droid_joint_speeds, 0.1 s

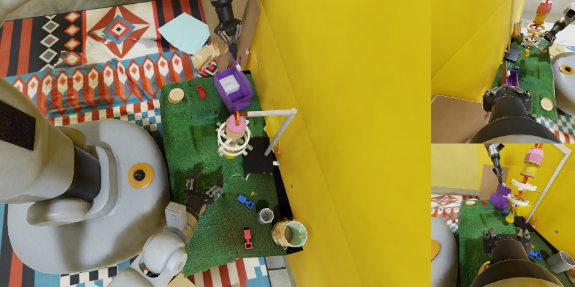R joints -49 32 -24 107 28 -7 -12, 447 -63 75, 51 71 -49, 86 -47 22, 72. L joints -8 -36 48 -60 -31 13 71, 599 298 156, 16 -55 -82, -96 -27 -1, 0. Camera 422 -247 848, 7 34 -94, 98 -19 0

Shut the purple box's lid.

[0.64, -0.14, -0.16, 0.08, -0.68, -0.43, -1.09, 0.29, 0.22, 0.24, 0.00, -0.44, -0.08, 0.06, -0.27, 1.00]
